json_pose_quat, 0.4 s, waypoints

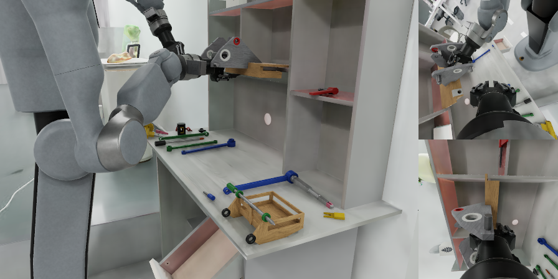R 557 89 340, 97 25 -6, -6 1 -100, 41. L 399 213 310, 27 -44 -86, -79 41 -46, 18. Camera 25 -881 410, 38 88 -28, 92 -40 0
{"right": {"position": [0.557, 0.089, 0.340], "rotation": [0.546, -0.570, 0.453, -0.415], "gripper": 0.041}, "left": {"position": [0.399, 0.213, 0.310], "rotation": [0.012, -0.472, 0.840, -0.267], "gripper": 0.018}}

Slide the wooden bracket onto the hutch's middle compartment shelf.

{"right": {"position": [0.565, 0.088, 0.335], "rotation": [0.550, -0.566, 0.443, -0.425], "gripper": 0.000}, "left": {"rotation": [0.012, -0.472, 0.840, -0.268]}}
